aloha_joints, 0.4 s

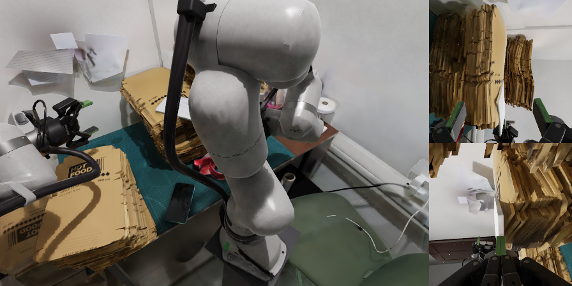R joints -124 -19 35 -166 79 75 -61, 267 -526 274, 96 27 -5, -5 -1 -100, 0. L joints -37 18 3 -112 -111 129 43, 539 -224 318, 15 -97 -20, 4 -20 98, 91. Camera -122 4 795, 42 -55 -72, -79 -61 0
[-0.643, 0.310, 0.061, -1.949, -1.931, 2.255, 0.758, 1.00, -2.162, -0.331, 0.607, -2.895, 1.380, 1.315, -1.071, 0.01]

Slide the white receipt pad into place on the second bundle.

[-0.643, 0.310, 0.061, -1.949, -1.931, 2.255, 0.758, 1.00, -2.130, -0.360, 0.657, -2.912, 1.458, 1.322, -1.058, 0.00]
